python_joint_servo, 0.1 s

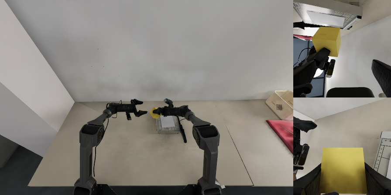R joints 7 120 -83 77 49 -53, 481 -80 104, 36 77 -53, 30 -63 -72, 57. L joints -11 130 -97 -85 60 -72, 497 24 147, 27 -91 -32, 95 30 -8, 99. Camera -87 -21 863, 69 2 -72, 0 -100 -3
right.servo_j([0.127, 2.093, -1.442, 1.346, 0.848, -0.924])
right.gripper.move(0.057)
left.servo_j([-0.197, 2.261, -1.699, -1.481, 1.047, -1.255])
left.gripper.move(0.099)

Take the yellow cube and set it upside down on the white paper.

right.servo_j([0.107, 2.056, -1.422, 1.171, 0.762, -1.067])
right.gripper.move(0.047)
left.servo_j([-0.131, 2.193, -1.627, -1.474, 1.055, -1.240])
